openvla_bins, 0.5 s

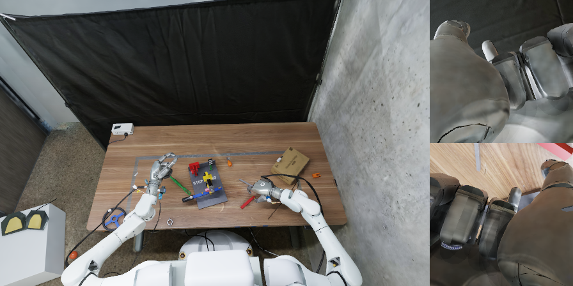R 213 293 1342, -11 51 86, 53 76 -38, 37, tips -44 -141 232, -41 -187 234, -13 -144 130, 6 -146 130, 25 -150 123. L -196 70 1207, 85 -51 11, -38 -45 81, 24, tips -35 146 235, -35 176 234, -12 143 138, 9 144 134, 28 149 125. Camera 1391, -2 -56 -83

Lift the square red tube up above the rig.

141 149 134 122 130 101 106 128 128 128 128 128 128 128 128 128 128 128 128 128 128 128 125 127 119 154 116 127 71 128 128 128 128 128 128 128 128 128 128 128 128 128 128 128
